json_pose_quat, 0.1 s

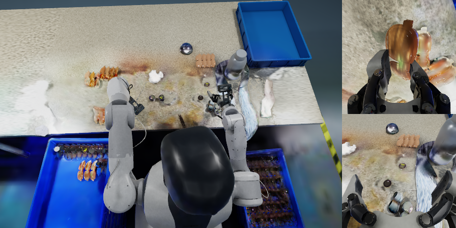R 555 -240 207, 96 15 -24, 15 -99 -3, 126. L 514 313 66, -7 -3 -100, -75 66 4, 28. Camera -42 47 1202, 41 0 -91, -4 -100 -1
{"right": {"position": [0.555, -0.240, 0.207], "rotation": [0.058, -0.787, -0.048, -0.612], "gripper": 0.126}, "left": {"position": [0.514, 0.313, 0.066], "rotation": [0.040, 0.414, -0.909, -0.004], "gripper": 0.028}}

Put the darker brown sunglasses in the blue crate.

{"left": {"position": [0.490, 0.340, 0.068], "rotation": [0.055, 0.481, -0.875, -0.010], "gripper": 0.022}}
